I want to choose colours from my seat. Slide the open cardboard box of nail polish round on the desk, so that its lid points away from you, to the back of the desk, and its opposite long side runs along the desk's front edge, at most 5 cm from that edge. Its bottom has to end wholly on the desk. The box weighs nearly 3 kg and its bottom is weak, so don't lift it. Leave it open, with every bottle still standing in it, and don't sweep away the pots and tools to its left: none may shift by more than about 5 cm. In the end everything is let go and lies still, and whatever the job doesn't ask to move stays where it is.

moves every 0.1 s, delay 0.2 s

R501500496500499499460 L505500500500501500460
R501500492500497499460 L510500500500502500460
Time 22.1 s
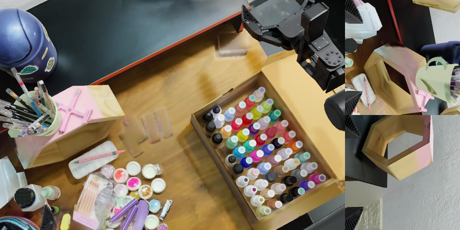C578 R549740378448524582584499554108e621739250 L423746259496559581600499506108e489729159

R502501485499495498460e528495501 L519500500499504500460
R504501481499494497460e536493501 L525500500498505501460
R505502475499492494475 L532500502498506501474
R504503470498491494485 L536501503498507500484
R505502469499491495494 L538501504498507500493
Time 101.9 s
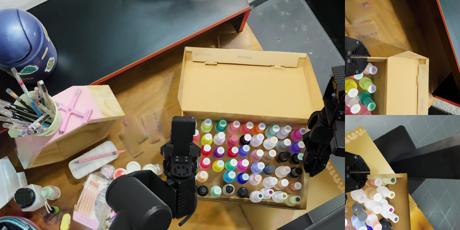C578 R581775276492579439401500513002e660686296 L506775302503577564600500496003e462723195

R501500503 L498501496
R501500502501498500499 L499501496
R501500503 L499501495500499500498
R501500503500498500499 L499501495
R501500502 L499501496500499500498
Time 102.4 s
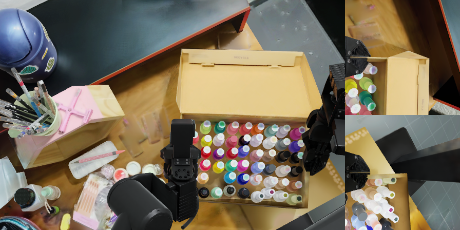C578 R581775276494579439401500510002e659686297 L506775301501577564600500500003e462724193

R501500502 L499501497e504503497
L499501498
hold
hold
hold
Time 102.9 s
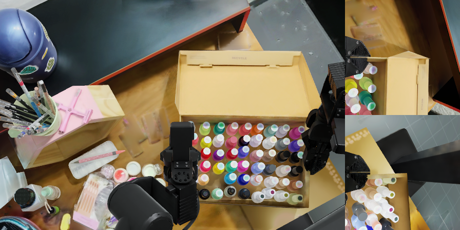C578 R582775277494578438400500509002e658687297 L505775300500577564600499501003e463724191

R500500501501499499499
L499501499499499501498
R500500501500499500499 L499501498
R500500501500498500499 L499501498500498500498
L499501496
R500500501500497500499 L498501495499497500498
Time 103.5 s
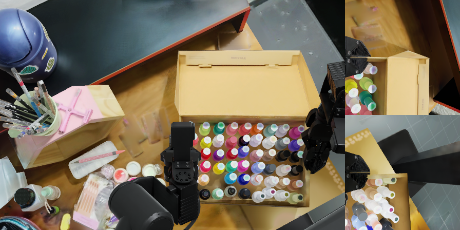C578 R582775277495579439400500508002e658687297 L505775299499577564600500502003e463725191

R501500501500496500499 L498501493499497500498
R501500502500496500499 L498501493500497500498
R501500502500496500499 L498501492500496500498
R501500502500496500499 L499501491499496500498
R501500502499496500499 L499501491499496500498
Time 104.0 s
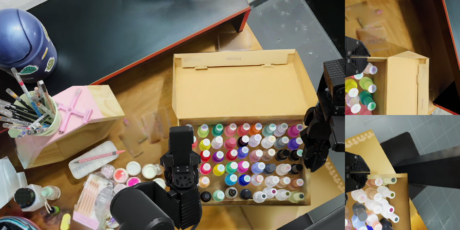C578 R582775278498579439400500503002e656688298 L505775297497577564600499506003e464725189

R501500502499496500499 L499501491499496500498
R501500502500496500499 L499501491499496500498
R501500502500495500499 L499501491499496500498
R501500502500495500499 L499501490500496500498
R501500501500496500499 L499501490500496500498
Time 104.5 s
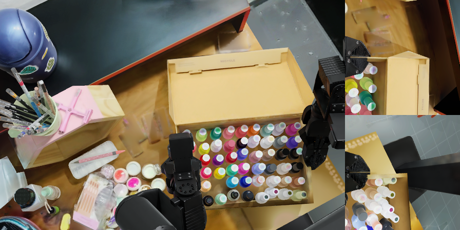C578 R582775280502579439400500497002e654689300 L504775293492578563599499513003e465726185

R501500501500496500499 L499501489499496500498
R501500501499495500499 L500501490499496500498
R501500501499495500499 L499501490499496500498
R501500501500496500499 L499501489499496500498
R501500500500496500499 L500501489499496500498
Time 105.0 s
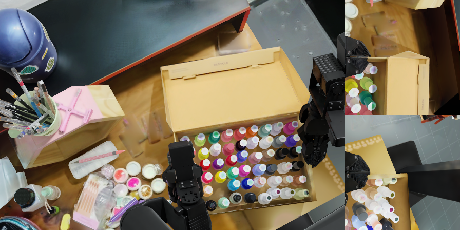C578 R582775281506579439401500490002e651690301 L503775289488578562598499520003e467726181

R501500500500495500499 L500501489499496500498e509504490
R501500501500495500499 L500501489499496500498e509504489
R501500501499495500499 L500501489499495500498
R501500500499496500499 L500501489499495500498
R501500500500496500499 L500501489500496500498
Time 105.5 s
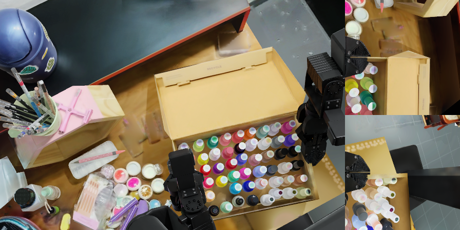C578 R583775282510579440401500483002e649691302 L503775284484578560597499526003e470727176

R501500500500496500499 L500501489500496500498
R501500500500495500499 L501501488499496500498
R501500500499495499499 L501501488499496500498
R501500500499495499499 L501501488499496500498
R501500499500496500499 L501501488499496500498e513503488
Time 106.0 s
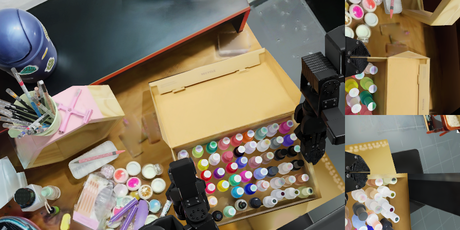C578 R583775282514579441403500477002e646692304 L503775280480578559595499533003e472727172

R502500499500496500499e494495506 L502501488499496500498e515504487
R502500499500495500499e492494507 L502501487499495500498
R502500499500495500499 L502501487499495500498
R501500499499495500499 L502501487499496500498
R502500499499495500499 L502501487499496499498
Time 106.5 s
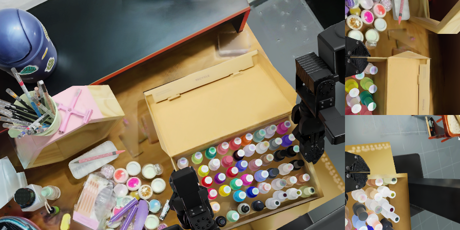C578 R583775282518579442405500470002e643691306 L504775275476578558592500539003e477727167

R501500499500495500499 L502501487499496500498e514501486
R501500499500495499499 L502501487499496500498e517501485
R501500499499495499499 L502501487499495499498
R501500498499496500499e492494506 L502501488499496499498
R501500498e494492506 L502501491499497500498
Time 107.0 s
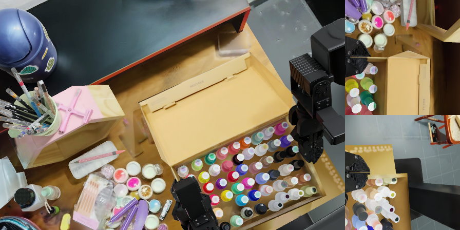C578 R583775282522579443407500464002e640691307 L504775269472578556589499545003e482727161

R502500499500497500499 L502501492e514501491
R502500498500497500499 L502501492499497500498e516501490
R502500499500497500499 L502501492499497499498
R501500499499497500499 L501501493
R500500499499497500499 L501501492499498500498
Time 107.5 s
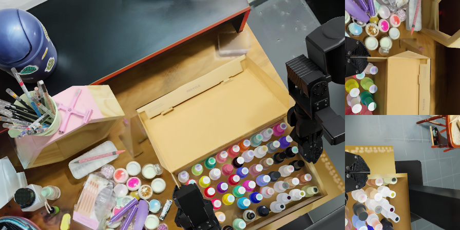C578 R583775282524579444408500460002e638690308 L505775266470578554587499549003e487727157

Re493494505 L501501493e516500492
Re494493505 L501501494499498500498e518501492
L501501496
L500501497
L500501498
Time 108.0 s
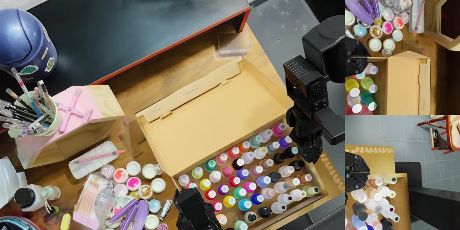C578 R583775282526579444409500458002e636688309 L505775264469579554586499550002e491726154

L500501498
L500501498
hold
hold
hold
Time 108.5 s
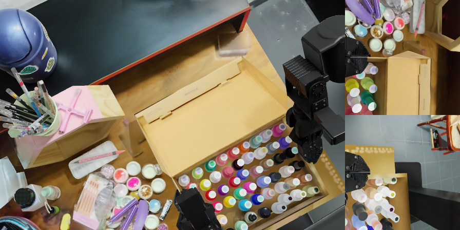C578 R583775282526579444409500458002e636688310 L506775264469579553586499551002e491726154

R500501500500499500521 L500501500500500501520
R500501501500499500521 L500501501500500501520
R499500501501500500533 L501501501500500500532
R499500501501500500522 L503499502500500499522e506502500
R499500501500500500514 L503498502501501499514e505501500
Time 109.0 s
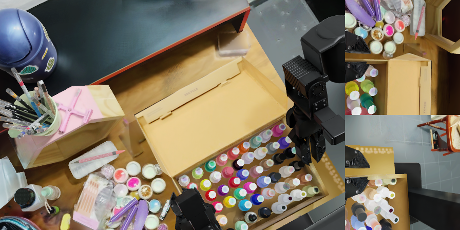C578 R583775282527579444410500457020e636688310 L505776263468579552585501552020e492726154

R499500502500500500505 L503498502501501499505
L501499501
L501499502
L501499502
hold
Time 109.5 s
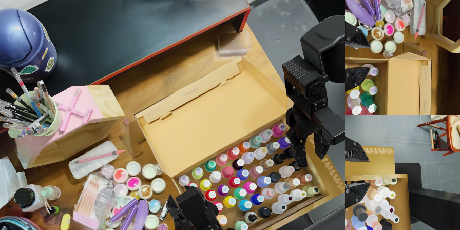C578 R583775282527579444410500457038e636688310 L505775263468579552586500552037e493727154

R500492500500500500508 L499492504500500500508
R500485500500500500508 L498485506500500500508
R500478501500500500506 L493476510501500500506
R500474501 L490472511e515511512
R502473503501501500520e509479502 L484471510502499501520e518511512
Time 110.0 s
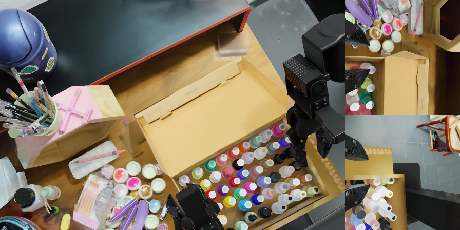C578 R583771282527579444410500456044e637686310 L505772265469580552586500551043e494728156

R505475504501501500520e510478501 L482473507501499500520
R509480506501500500536 L481478503500499500537
R512484506500500500527 L480481504501499501527
R508491503500500500518 L488490502501499501518e502502503
R503498501500500500506 L494496501501499501506
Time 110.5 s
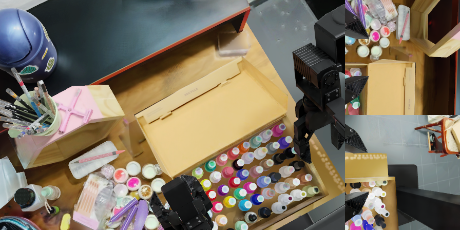C578 R585759284527579445410500457075e641679310 L498759267470580552586499551074e497732162

L499500499
hold
hold
hold
hold
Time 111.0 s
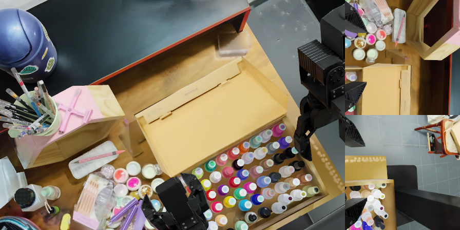C578 R586757284527579445410500457087e642677310 L496758267469579553586499551086e498733162

hold
hold
hold
hold
hold
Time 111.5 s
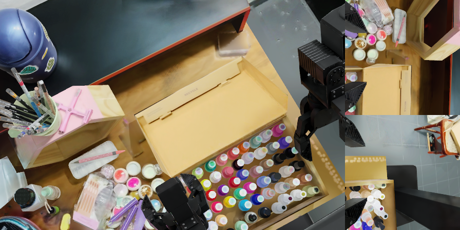C578 R586758284527579445410500457087e642677310 L496758267468579553586500551086e498733162

hold
hold
hold
hold
hold
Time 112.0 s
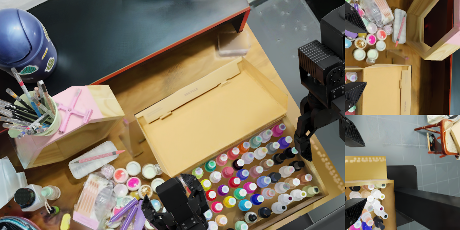C578 R586758284527579445410500457087e642677310 L496758267468579553586500551086e498733162

done
